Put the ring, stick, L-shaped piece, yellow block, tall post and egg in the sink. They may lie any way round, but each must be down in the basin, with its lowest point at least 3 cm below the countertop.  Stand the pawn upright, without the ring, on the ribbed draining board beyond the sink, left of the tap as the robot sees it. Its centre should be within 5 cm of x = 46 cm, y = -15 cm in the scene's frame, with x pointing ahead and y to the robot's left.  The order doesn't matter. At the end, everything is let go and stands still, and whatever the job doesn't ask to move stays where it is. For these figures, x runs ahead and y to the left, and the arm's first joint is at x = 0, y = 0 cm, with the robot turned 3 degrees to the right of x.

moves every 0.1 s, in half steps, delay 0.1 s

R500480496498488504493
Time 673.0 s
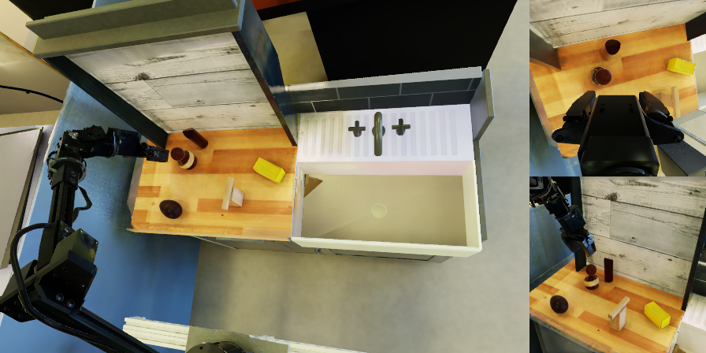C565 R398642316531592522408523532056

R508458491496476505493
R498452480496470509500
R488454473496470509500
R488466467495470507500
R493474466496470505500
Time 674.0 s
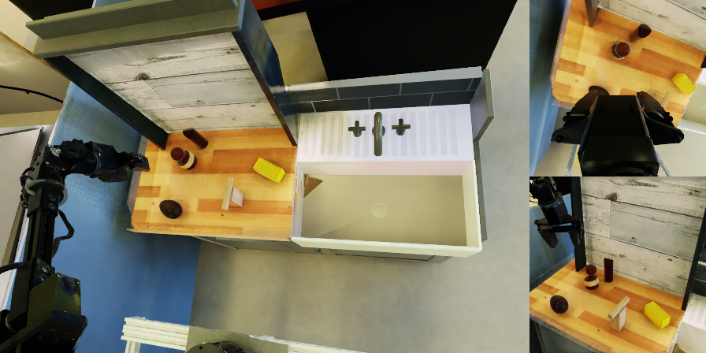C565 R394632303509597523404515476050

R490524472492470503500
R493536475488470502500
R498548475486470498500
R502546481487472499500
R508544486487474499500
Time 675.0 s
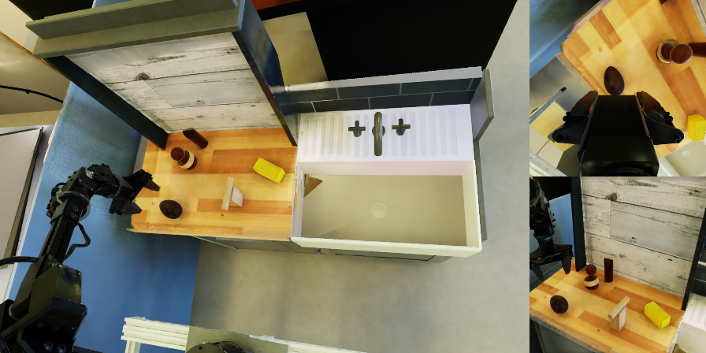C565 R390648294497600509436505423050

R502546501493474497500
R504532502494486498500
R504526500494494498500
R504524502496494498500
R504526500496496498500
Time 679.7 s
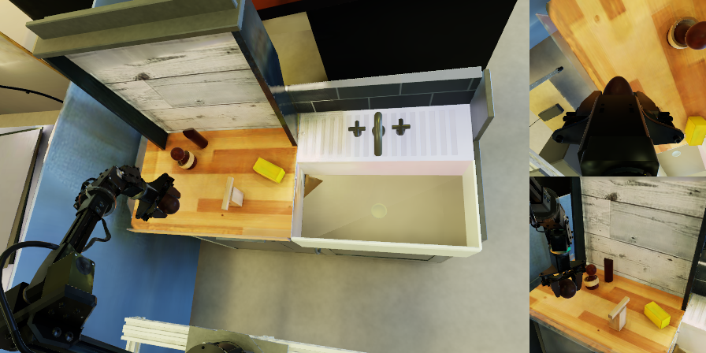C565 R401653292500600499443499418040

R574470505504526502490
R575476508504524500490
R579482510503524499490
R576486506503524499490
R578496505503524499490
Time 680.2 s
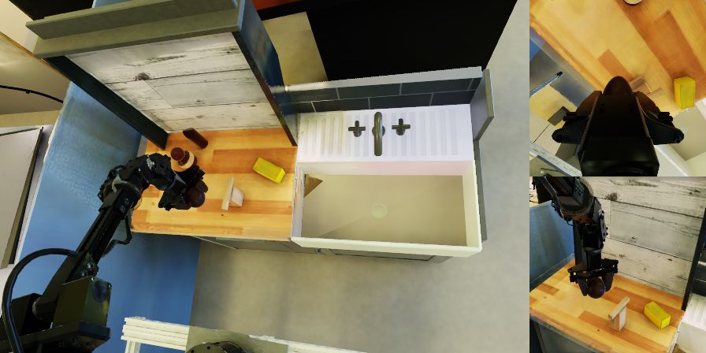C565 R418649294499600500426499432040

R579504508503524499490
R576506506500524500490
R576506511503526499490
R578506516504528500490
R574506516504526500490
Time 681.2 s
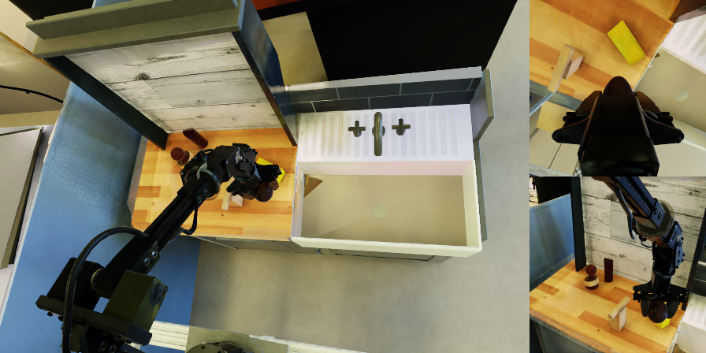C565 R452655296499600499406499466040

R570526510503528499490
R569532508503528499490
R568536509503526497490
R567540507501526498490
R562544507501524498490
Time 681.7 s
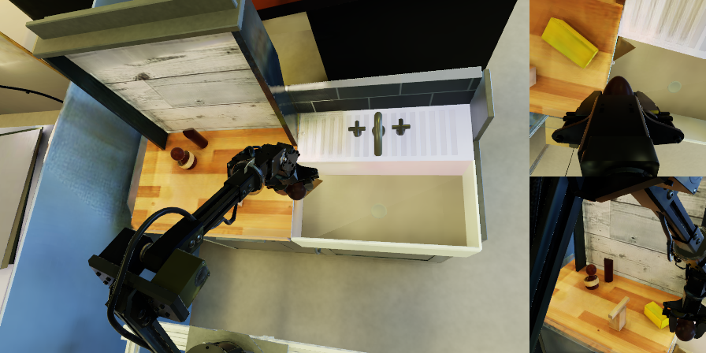C565 R467663298499600500401499488040

R560550506501524498490
R556552507501522498490
R550558506501520498490
R541562505501520498490
R534560502501518498490
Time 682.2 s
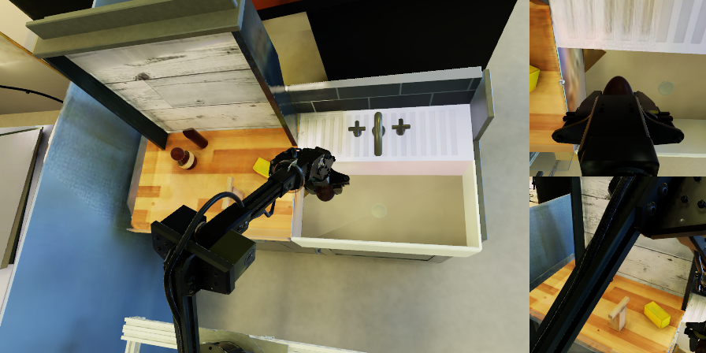C565 R478676299499600500400499507040

R523538503501510498490
R514530504501506498490
R510528507
R508530506503504499490
R507526503
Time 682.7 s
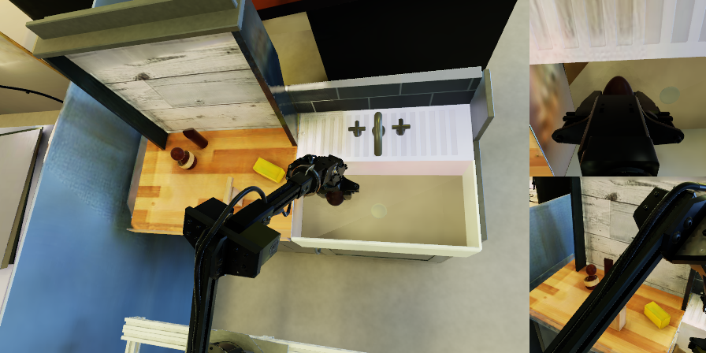C565 R482687299499600500401499515040

R507518505
R508512508503504497490
R508510508
R508510508
R508510508
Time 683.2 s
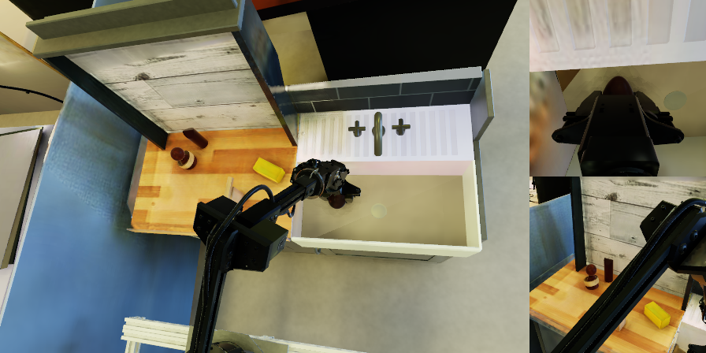C565 R482692299499600500401499517040

R508510508501502498490
R506504507501502498514
R506498507503502497514
R507496505503500497512
R507496505
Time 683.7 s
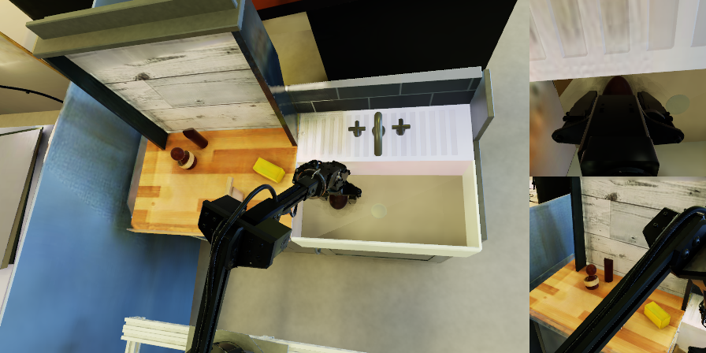C565 R482694299499600500402499518052

R506494507
R506494507
R505496504
R503498503
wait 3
R498472499498500499500
R499444497
R498418499500486500500
R496408498499472502500
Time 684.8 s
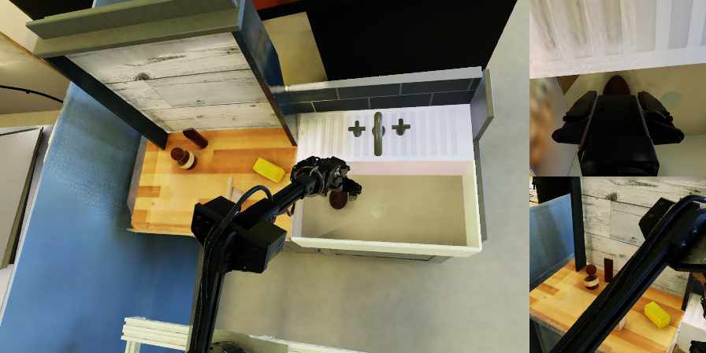C565 R483688300500600502402500518053

R488410503500466500500
R479414508500464500500
R473420508500462500500
R472426510502462501500
R468430508500462500500
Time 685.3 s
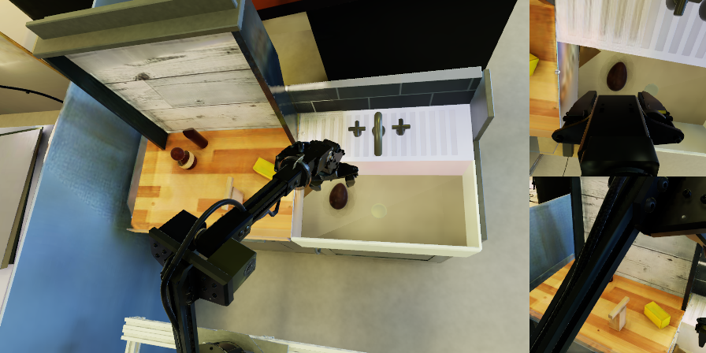C565 R482667300500600502401500490053

R463434510500462500500
R455434518500462500500
R454436522503462499500
R447448523502460496500
R442454523500458496500
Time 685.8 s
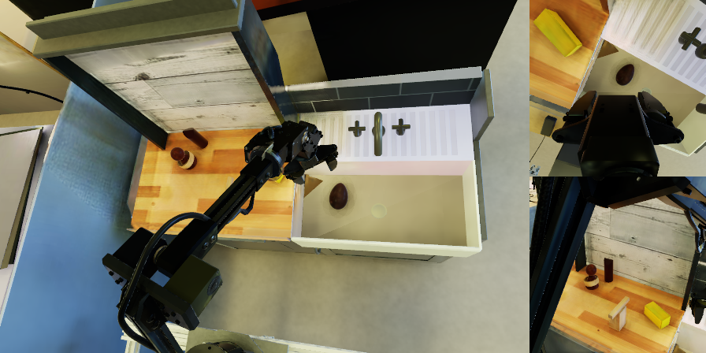C565 R475652302500600502408500461053

R431470525500458500500
R425482527501458498500
R423512517496460500500
R423534513493462501500
R443534506493472501500
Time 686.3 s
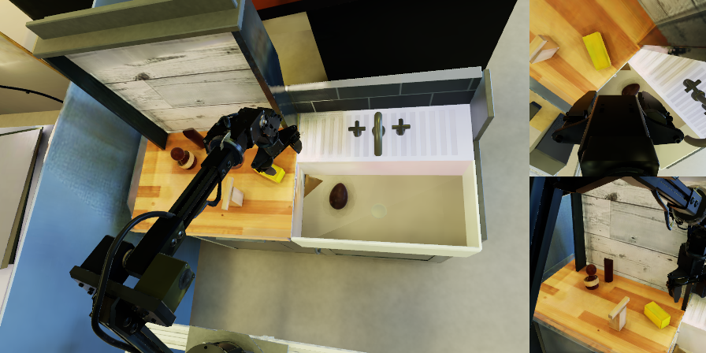C565 R461648308500600502424501434053

R452542506496472500500
R454548506496472500500
R455546504494474499500
R469530502496482500500
R478526499497486501500
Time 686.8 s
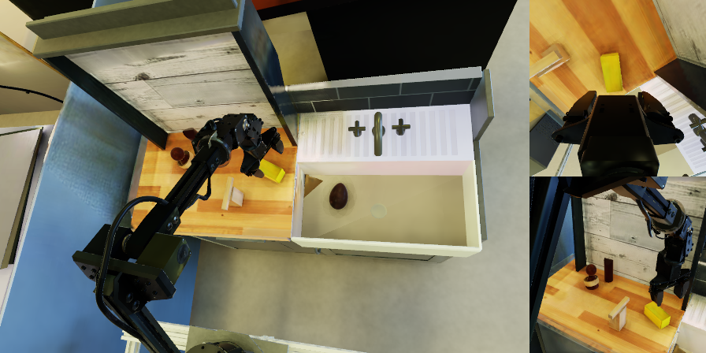C565 R452656310499600501438500422053

R486528498498488499500
R485532496496488500500
R483528493496488500500
R485524496496490500500
R487522494496490500500
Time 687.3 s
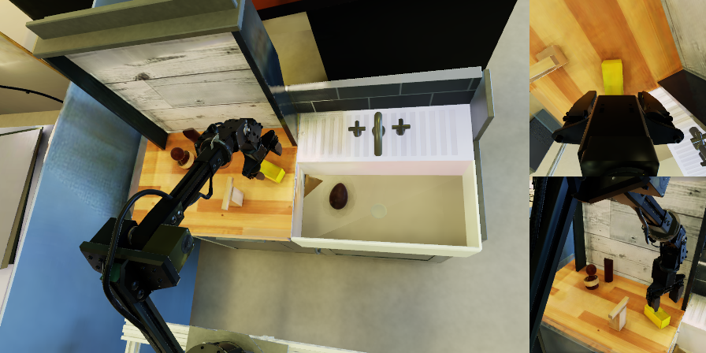C565 R451661311499600501443500418053

R486522496498490499500
R487520499498492499500
R485520494496492500500
R487514494496492500500
R489508495496494498500
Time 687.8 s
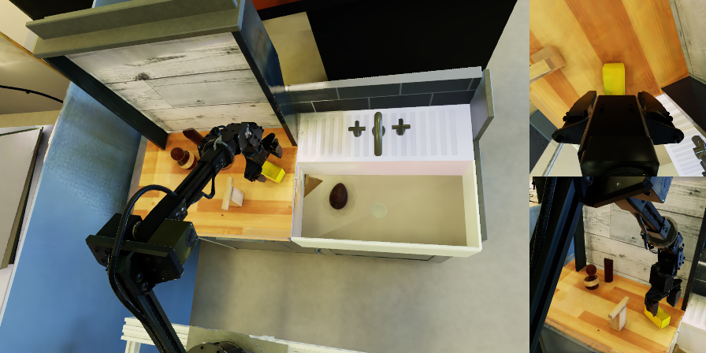C565 R450665311499600501445500416053

R489506495498494499500
R489506495498494499500
R491504496
R491504496498494499500
R493504497
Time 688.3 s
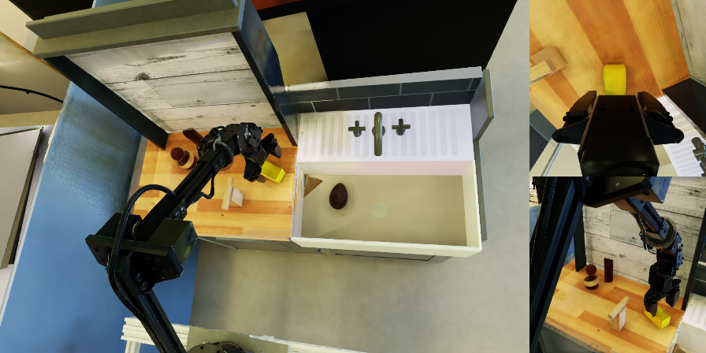C565 R449665311499600501446500416053

R496502498
hold
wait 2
R498514499
R500520500
R498522499
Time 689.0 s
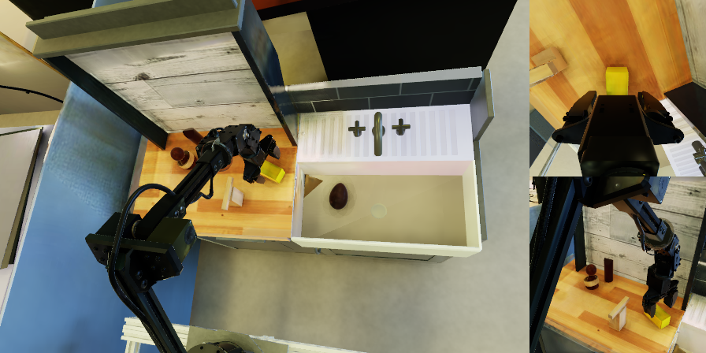C565 R449667311500600500448500415053

R498512499
R498508504
R501508509
R502510512504500502500
R501512509
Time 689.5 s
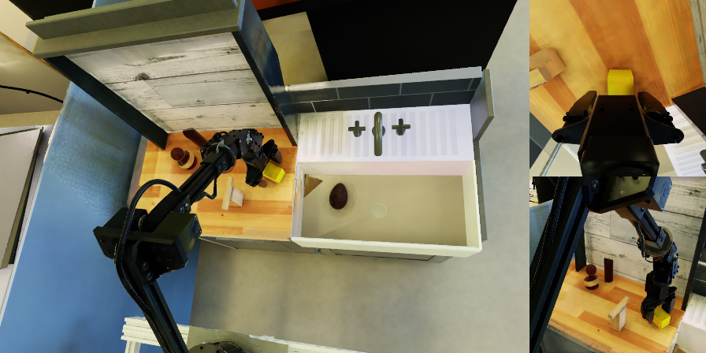C565 R448671310500600499448499414053

R499510506
R499506506502502501460
R499498506502502501460
R499496506502504501462
R499496506502502501473
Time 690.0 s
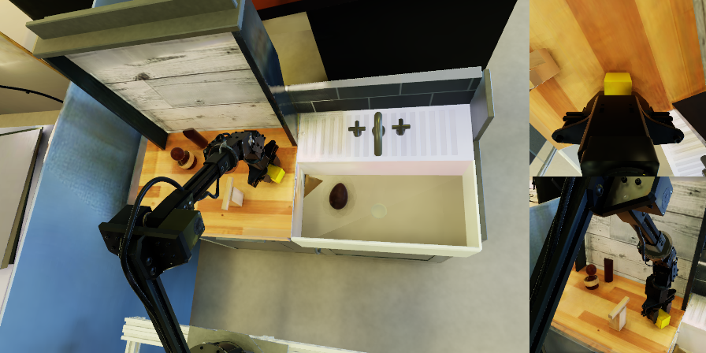C565 R448673311500600499449499414028

R499496506502502501473
R499496506502502501473
R498498504
hold
hold
